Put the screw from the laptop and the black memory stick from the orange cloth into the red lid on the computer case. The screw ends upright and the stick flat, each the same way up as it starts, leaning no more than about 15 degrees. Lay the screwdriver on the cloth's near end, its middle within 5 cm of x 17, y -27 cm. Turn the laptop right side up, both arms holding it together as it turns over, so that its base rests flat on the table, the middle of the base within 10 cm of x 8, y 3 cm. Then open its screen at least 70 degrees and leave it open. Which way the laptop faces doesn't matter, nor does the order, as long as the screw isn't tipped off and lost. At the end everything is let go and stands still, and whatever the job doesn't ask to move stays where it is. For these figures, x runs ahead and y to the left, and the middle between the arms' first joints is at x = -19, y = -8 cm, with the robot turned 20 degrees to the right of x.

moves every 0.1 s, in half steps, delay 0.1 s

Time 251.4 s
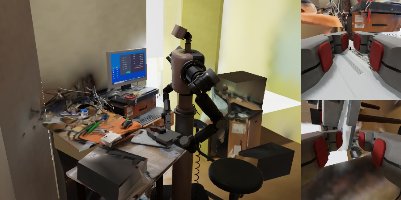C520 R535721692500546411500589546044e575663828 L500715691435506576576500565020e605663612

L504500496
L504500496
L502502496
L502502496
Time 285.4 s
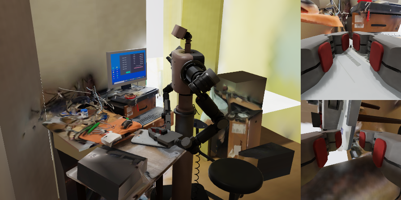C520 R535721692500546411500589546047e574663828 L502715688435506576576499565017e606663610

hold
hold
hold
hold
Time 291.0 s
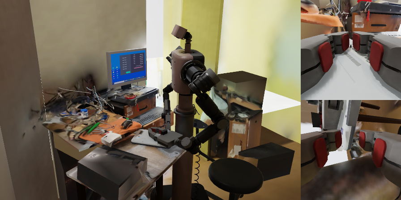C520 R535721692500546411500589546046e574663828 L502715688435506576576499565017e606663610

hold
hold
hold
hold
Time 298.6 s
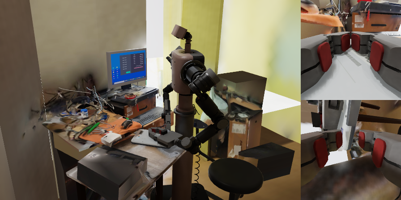C520 R535721692500546411500589546044e574663828 L502715688435506576576500565010e606663610

hold
hold
hold
hold
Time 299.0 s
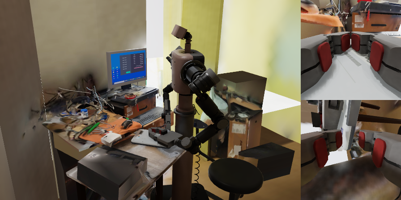C520 R535721692500546411500589546044e574663828 L502715688435506576576500565010e606663610

hold
hold
hold
hold
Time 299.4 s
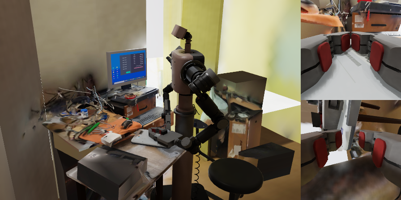C520 R535721692500546411500589546044e574663828 L502715688435506576576500565010e606663610

hold
hold
hold
hold
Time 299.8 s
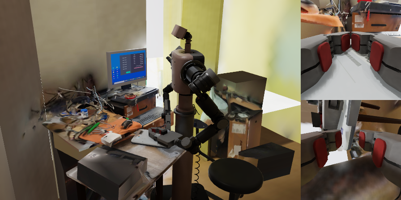C520 R535721692500547411500589546046e574663828 L502715688435506576576500565010e606663610

hold
hold
hold
hold
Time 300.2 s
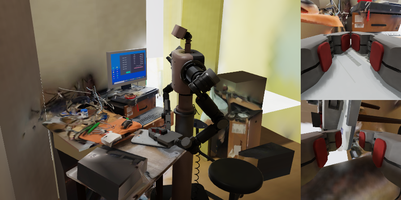C520 R535721692500546411500589546045e574663828 L502715688435506576576500565010e606663610

hold
hold
hold
hold
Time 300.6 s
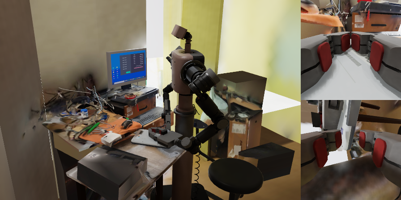C520 R535721692500547411500589547046e574663828 L502715688435506576576500565010e606663610

L500496500
L500494500
L500492500
L500488500
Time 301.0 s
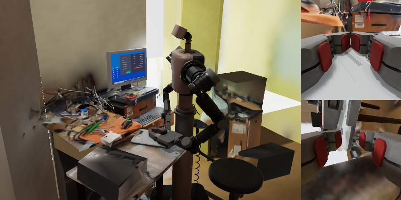C520 R535721692500547411500589547046e574663828 L502715688435506576576499565010e607663610

L500494500
hold
hold
hold
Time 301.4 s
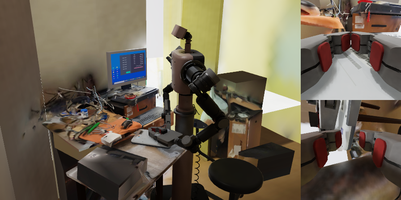C520 R535721692500547411500589547046e574663828 L502713688435506576576499565010e608662610

hold
hold
hold
hold
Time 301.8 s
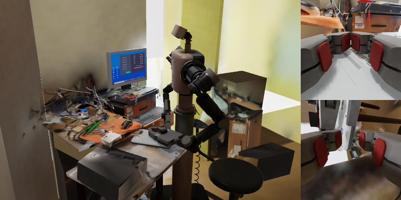C520 R535721692500547411500589547046e574663828 L502713688435506576576499565010e608662610

hold
hold
hold
hold
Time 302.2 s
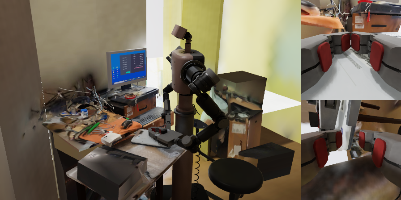C520 R535721692500547411500589547046e574663828 L502713688435506576576499565010e608662610

hold
hold
hold
hold
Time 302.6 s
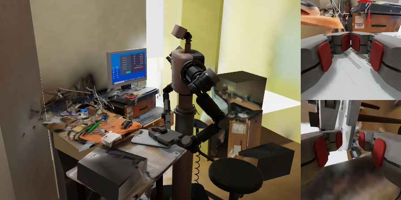C520 R535721692500547411500589547045e574663828 L502713688435506576576499565010e608662610

hold
hold
hold
hold
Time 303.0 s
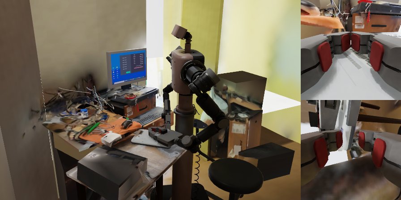C520 R535721692500547411500589547045e574663828 L502713688435506576576499565010e608662610

hold
hold
hold
hold
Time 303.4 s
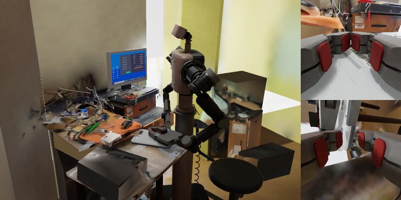C520 R535721692500547411500589547044e574663828 L502713688435506576576499565010e608662610

hold
hold
hold
hold
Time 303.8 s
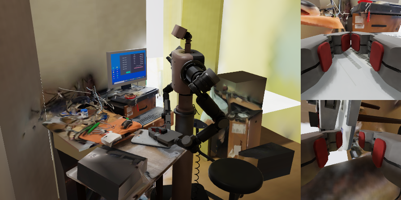C520 R535721692500547411500589547044e574663828 L502713688435506576576499565010e608662610

hold
hold
hold
hold
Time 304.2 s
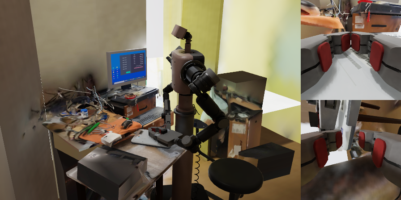C520 R535721692500547411500589547044e574663828 L502713688435506576576499565010e608662610

hold
hold
hold
hold
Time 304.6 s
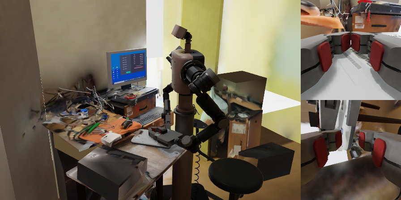C520 R535721692500547411500589547045e574663828 L502713688435506576576499565010e608662610

hold
hold
hold
hold
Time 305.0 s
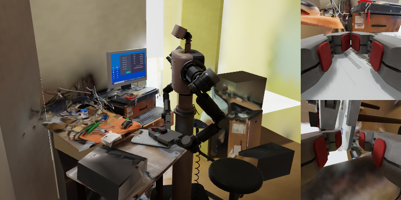C520 R535721692500547411500589547045e574663828 L502713688435506576576499565010e608662610

hold
hold
hold
hold
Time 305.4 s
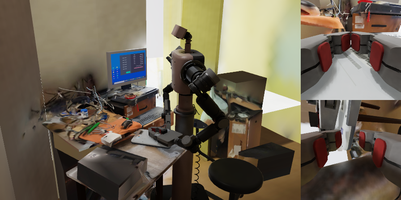C520 R535721692500547411500589547045e574663828 L502713688435506576576499565010e608662610

hold
hold
hold
hold
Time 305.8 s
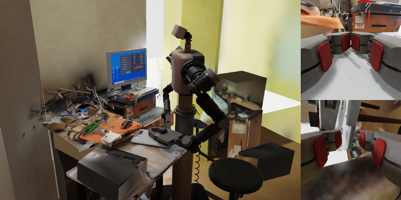C520 R535721692500547411500589547046e574663828 L502713688435506576576499565010e608662610

hold
hold
L504498496
L507498493
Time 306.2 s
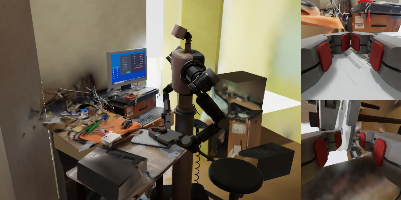C520 R535721692500547411500589547046e574663828 L502714688435506576576499565010e608662610

L507500493
L505500492
L505500494
L505500494
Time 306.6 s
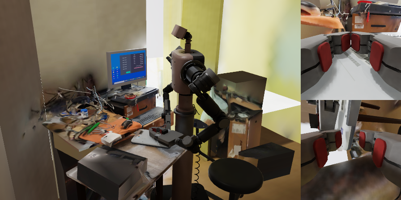C520 R535721692500547411500589547046e574663828 L503713687435506576576499565010e609662610

L504500496
L504500496
L502500496
L502500496
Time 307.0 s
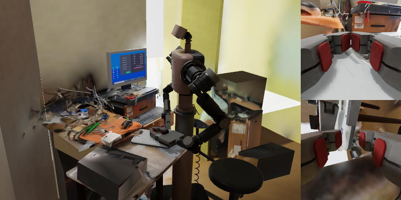C520 R535721692500547411500589547046e574663828 L504713686435506576576499565010e609661609

L502498496
L502498496
L504500496
L504500496
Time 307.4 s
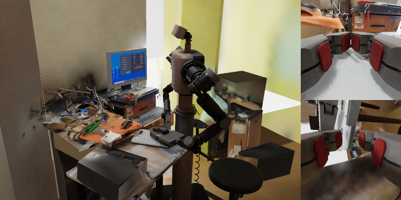C520 R535721692500547411500589547046e574663828 L505713685435506576576499565010e610661609

L502500496
L502500496
L502500496
L502498496
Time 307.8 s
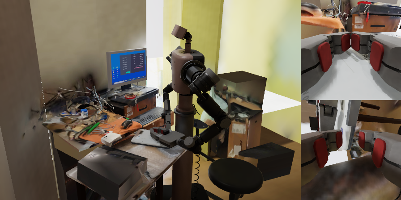C520 R535721692500547411500589547043e574663828 L505713684435506576576499565010e610661608

L502498496
hold
hold
hold
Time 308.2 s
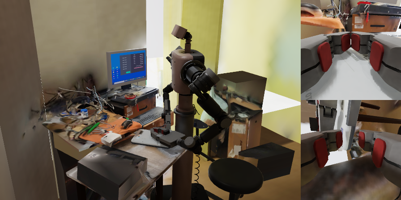C520 R535721692500547411500589547045e574663828 L506713684435506576576499565010e610661608

hold
hold
hold
hold
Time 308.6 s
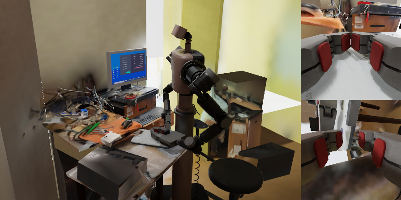C520 R535721692500547411500589547044e574663828 L506713684435506576576499565010e610661608

hold
hold
hold
hold
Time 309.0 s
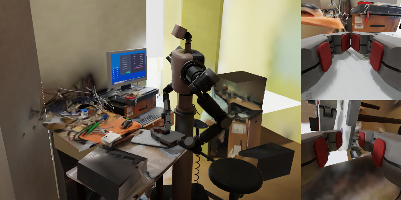C520 R535721692500547411500589547044e574663828 L506713684435506576576499565010e610661608

hold
hold
hold
hold
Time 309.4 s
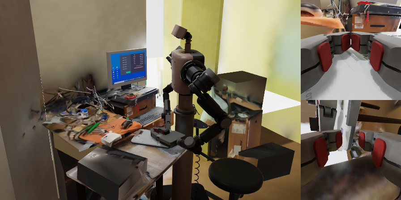C520 R535721692500547411500589547044e574663828 L506713683435506576576499565010e610661608

hold
hold
hold
hold
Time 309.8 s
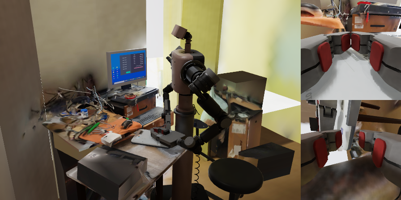C520 R535721692500547411500589547044e574663828 L506713683435506576576499565010e610661608

hold
hold
hold
hold
